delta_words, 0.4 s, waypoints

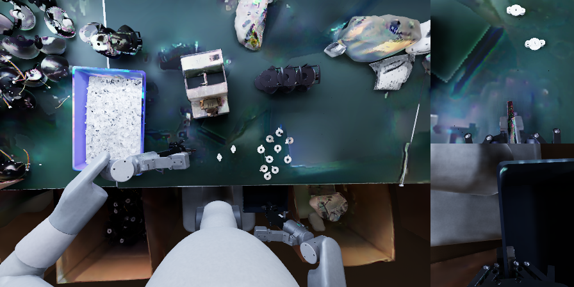R 202 792 -355, -43 90 9, -2 -11 99, 3. L -112 700 -96, 63 77 9, 16 -1 -99, 8. Camera 734, -1 100 -9, 100 1 0

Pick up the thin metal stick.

R right 0 close 3 L right 155 up 23 away 41 cw 14 close 8
